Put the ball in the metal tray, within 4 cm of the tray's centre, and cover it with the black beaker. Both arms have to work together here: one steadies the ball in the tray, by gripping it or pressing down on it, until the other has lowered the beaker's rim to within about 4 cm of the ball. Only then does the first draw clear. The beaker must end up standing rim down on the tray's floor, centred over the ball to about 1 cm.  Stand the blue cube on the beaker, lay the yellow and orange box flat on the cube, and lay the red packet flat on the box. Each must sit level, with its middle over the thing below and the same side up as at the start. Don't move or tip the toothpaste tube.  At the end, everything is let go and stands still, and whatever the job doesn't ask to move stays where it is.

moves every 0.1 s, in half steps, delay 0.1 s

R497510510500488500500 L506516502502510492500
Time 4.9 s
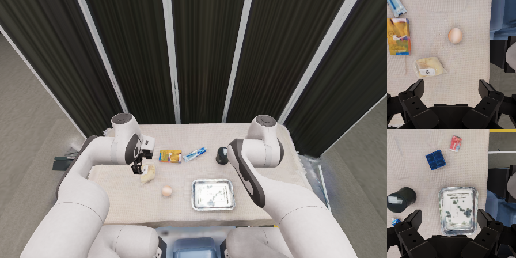C551 R562698354500600500497500400085e560613235 L437698354499600498498498400085e435613237

R495522519500478500500 L511532505504518485500
R491536533500464500500 L519556505500530475500
R487550540498454499500 L526574503496538468500
R487560546496448499500 L530586504493542465500
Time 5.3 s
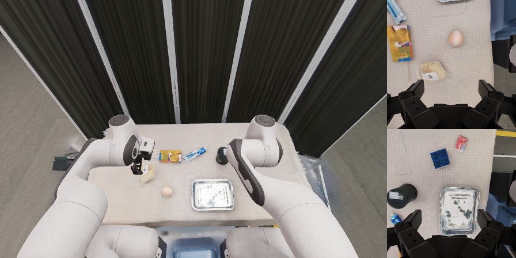C551 R561700357499600502511502401085e561611239 L438702355507600499486500401085e433612239

R487566548496446499500 L531590508491544464500
R489566549496444499500 L530590510489544466500
R490564551496444499500 L532590513487546465500
R490560553496444499500 L532590513484546467500
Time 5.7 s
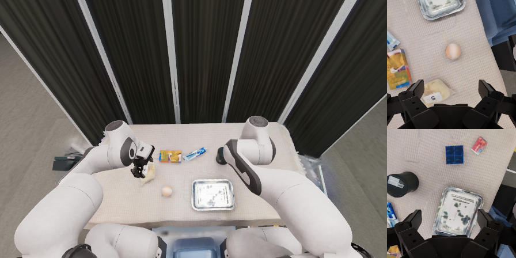C551 R559709363499600501537502407085e563608248 L442713355523597492465501406085e428609248

R489558555497444497500 L529588516482546468500
R489558555499444498500 L526586519479546470500
R489558555499444498500 L525584523479546471500
R489560555497444497500 L523584523476546473500
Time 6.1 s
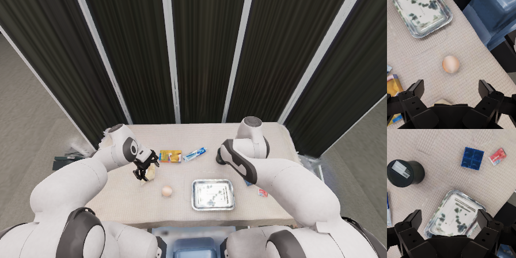C551 R557716369499600501560502420085e564606259 L446725355535591479445502416085e428606266

R491560556497444497500 L523584521472548474500
R491560556497444497500 L523584521470548473500
R491562556499444498500 L523586521468548475500
R489562555499444498500 L521588520467548477500
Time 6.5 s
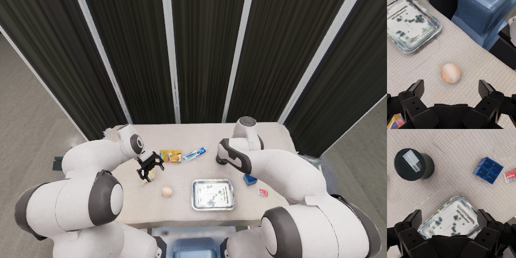C551 R555723376499600501580501439085e564605270 L450735356539583461428501431085e433607288

R489562555498444499500 L521588520466548478500
R487562555496444499500 L519580520468542481500
R487562556496444499500 L519572520471538484500
R484564558498446499500 L516552517478526488500
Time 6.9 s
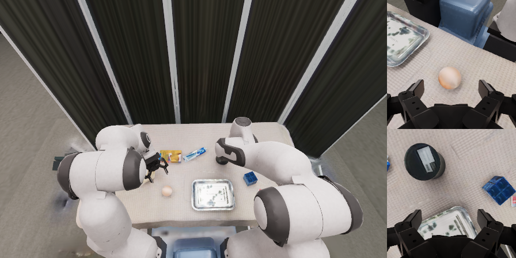C551 R554731382500600501593500464085e562605282 L452746357536573442415500447085e440613308

R485562556498448501500 L510530515486514492500
R488550542498462501500 L508514510489506493500
R490544539498466501500 L504502507493502494500
R491538535498470501500 L505496504495502495500
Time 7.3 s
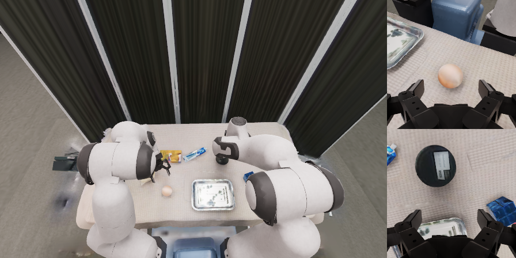C551 R552738388501600500599499485085e560607291 L453750358533570437412498452085e444618317

R489534532499472502500 L505498504495502495500
R488532528499476502500 L503500503495500495500
R490528522499482502500 L501504502
R491526518499484502500 L500506500
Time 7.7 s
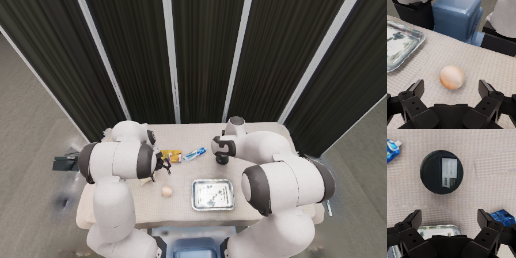C551 R552741391501600500600499497085e558609296 L454749359534568436412500453085e444619318

R489524518499484502500 L498504499
R488524520499484502500
R488526520499484502500
R489524518499486502500 L502498501
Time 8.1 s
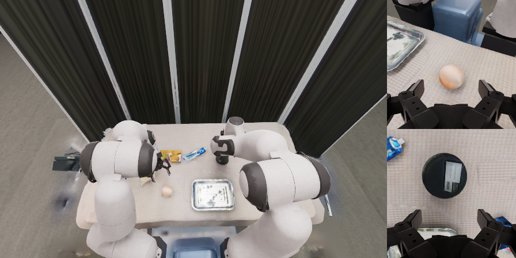C551 R551743393501600501600499505085e558610299 L453750359535567435412500453085e444620319

R490520514499490502500
R491516510
R492512508
R492512506
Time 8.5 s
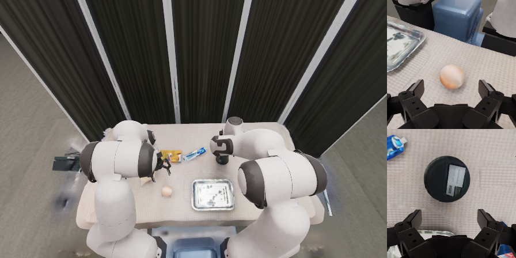C551 R551744394501600501600499509085e557610301 L454750359535568435412500453085e444620319

R495510505
R497508503
R499504502
hold
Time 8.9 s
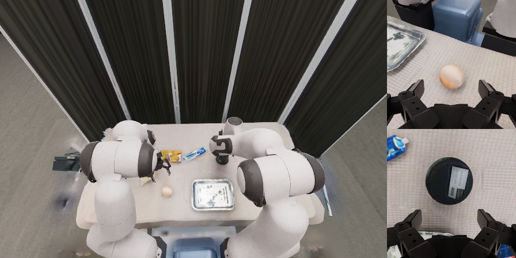C551 R550745395500600500600500509085e557611302 L454750359535568435412500453085e444620319

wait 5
R499516502
R499534504
R498552508 L506522487
R499564510 L511546476
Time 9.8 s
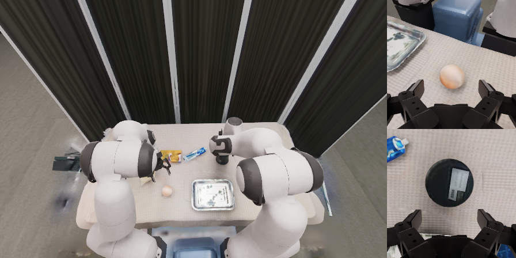C551 R550747395500600501600500509085e556612304 L454750359535567435412500453085e444620319

R499564520 L515568467
R498556531 L516580463
R498538531 L510570470
R499522535 L507564473
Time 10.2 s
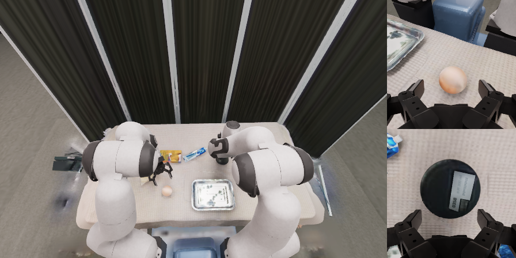C551 R549756397500600500600500509085e555615310 L457757354535567435412499452085e445621320

R501512535 L506554477
R501506535 L506550479
R501504527 L505542483
R502504523 L504538485
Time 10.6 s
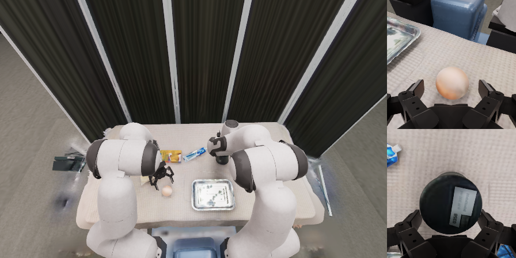C551 R549756402500600502600500509085e554617314 L458763350535567435412499452085e446622322

R501504519 L504534486
R502504517 L503532488
R502504515 L503532488
R502504515 L502532486
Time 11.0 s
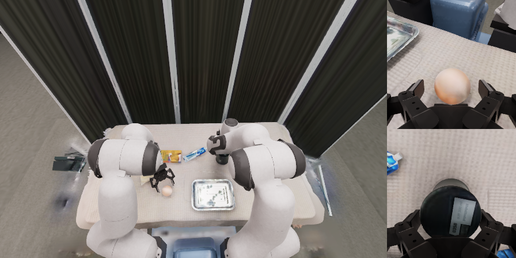C551 R549757405500600503600500509085e554618315 L459765349536567435412499452085e446623323

R501504513494500500500 L502534486
R502502509494500500500 L501530490
R501502502494500500500 L500526494
R502502499494502500500 L499522498
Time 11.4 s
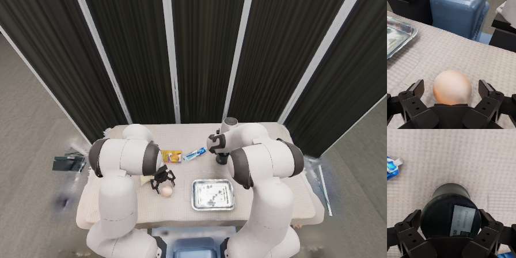C551 R549757407500600503600500509085e554619316 L460766347536567435412499452085e447623323

R503502497494502500500 L496520499
R503502497494502500500 L496518499
R503502497494500500500 L499512498
R503500497 L501508498
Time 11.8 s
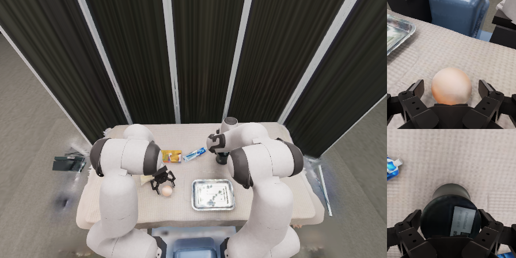C551 R549757407500600501600500509085e554619317 L460769347535568435412500452085e447624324

hold
hold
L498496501
L497496503
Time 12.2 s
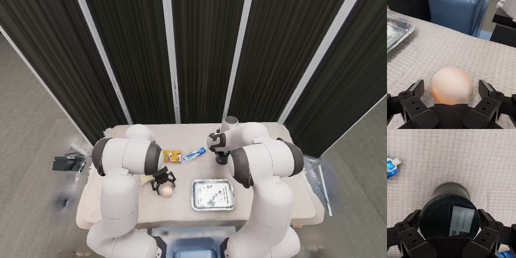C551 R549757407500600500600500509085e554620317 L460769347535568435412500453085e448625325

L497496503
L498496501
L499496502
hold
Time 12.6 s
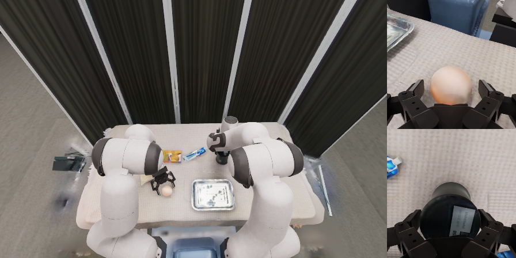C551 R549757407500600500600500509085e554620317 L459769347535568435412500453085e448625324

hold
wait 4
R502500501500500500460 L500496500500500500460
R502500501500500500460 L500498500500500500460
R502500501500500500460 L500498500500500500460
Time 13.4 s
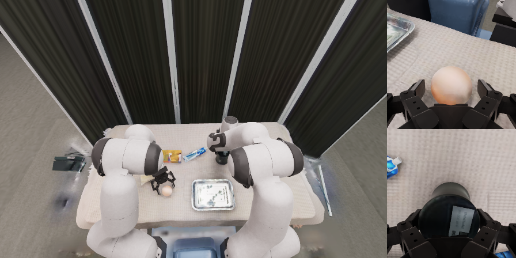C551 R549757407500600500600500509079e554620317 L460769347535568435412500453072e448624324

R501502498500500500460 L501500498500500500460
R498500499500500500460 L499500498500500500460
R498500499500500500460 L499500496500500500460
L499502496500500500460
